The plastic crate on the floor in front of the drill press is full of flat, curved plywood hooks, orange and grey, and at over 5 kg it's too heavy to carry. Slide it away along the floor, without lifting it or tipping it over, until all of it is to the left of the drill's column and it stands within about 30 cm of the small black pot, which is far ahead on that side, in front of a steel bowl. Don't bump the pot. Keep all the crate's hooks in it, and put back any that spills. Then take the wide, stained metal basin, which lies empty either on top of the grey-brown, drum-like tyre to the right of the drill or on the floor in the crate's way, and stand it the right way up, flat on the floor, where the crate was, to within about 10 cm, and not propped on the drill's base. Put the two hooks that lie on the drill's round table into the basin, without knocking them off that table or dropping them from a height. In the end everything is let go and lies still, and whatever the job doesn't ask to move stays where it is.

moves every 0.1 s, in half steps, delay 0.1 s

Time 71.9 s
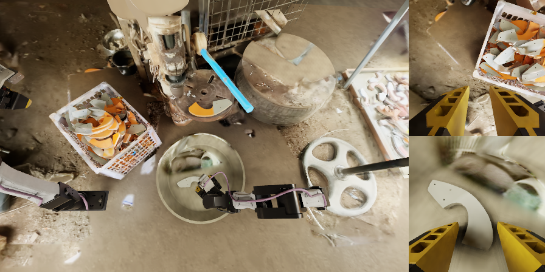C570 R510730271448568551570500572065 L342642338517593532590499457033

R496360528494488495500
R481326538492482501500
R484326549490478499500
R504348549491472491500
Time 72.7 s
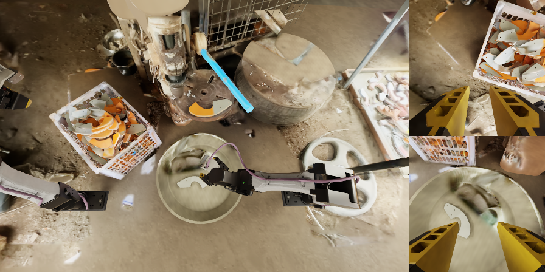C570 R514695285447574540559499581065 L342642338517593532590499457033

R525348540494456497500
R531348539496456498500
R537352539496456500500
R539354536498454502500
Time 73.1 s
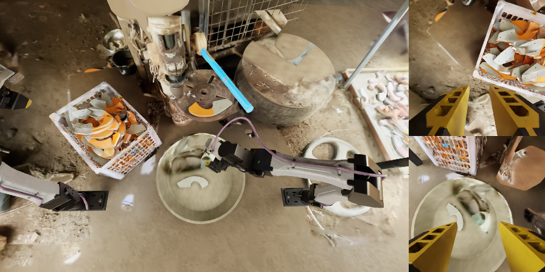C570 R518674296444577530546499589069 L342642338517593532590499457033

R545354534497454506500
R547352534499454508500
R549350534499454512500
R549350534501454516500
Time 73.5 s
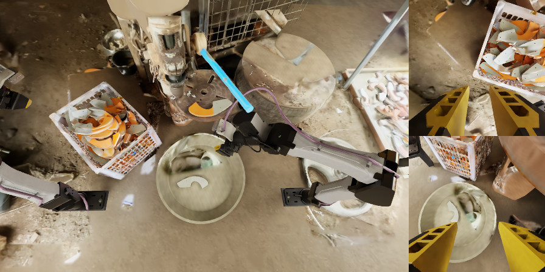C570 R525653309439577520530499595069 L342642338517593532590499457033

R549356536500450522500
R549364538498448526500
R534390547495446530500
R522418552493444534500
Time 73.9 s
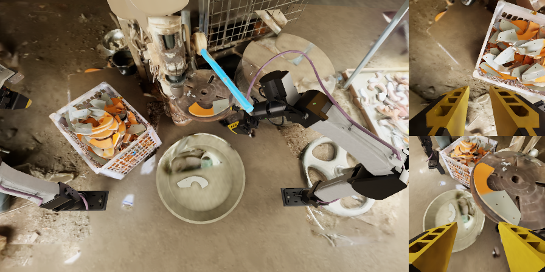C570 R533629322429569513515497599069 L342642338517593532590499457033

R505460533489450529500
R495480510490458525500
R489484491490466521500
R485472487494470522500
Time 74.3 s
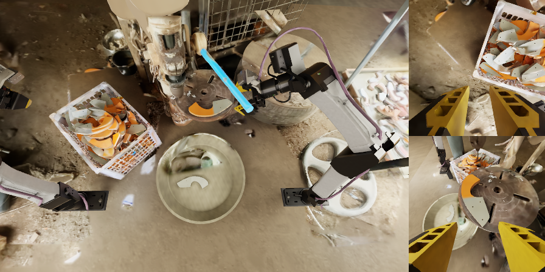C570 R536626334422562501500500600069 L342642338517593532590499457033

R489466493496478520500
R492470497496482518500
R496474500497484516500
R496478504495486516500
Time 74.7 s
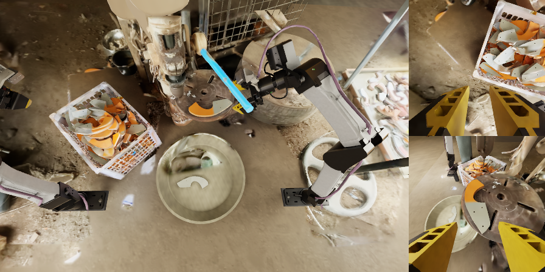C570 R533625335419557491490500599069 L342642338517593532590499457033

R496480502495486516500
R498480496495488514500
R499478490495490512500
R499476488495492510500
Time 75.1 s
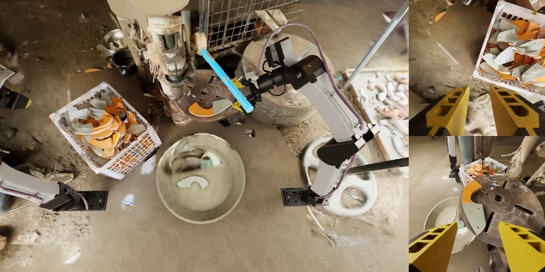C570 R532625337417555488486501599069 L342642338517593532590499457033

R499474488497494510500
R499478488497494510500
R499480488495494510500
R501482490497494508500
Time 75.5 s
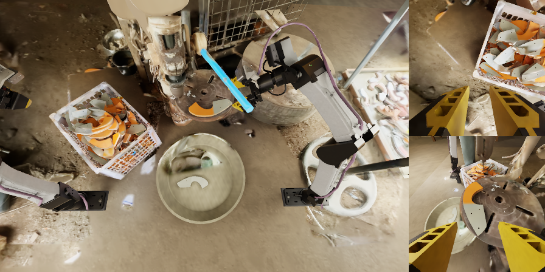C570 R532625336417554487485501599069 L342642338517593532590499457033

R503484494497496506500
R502488496
R500494498
hold
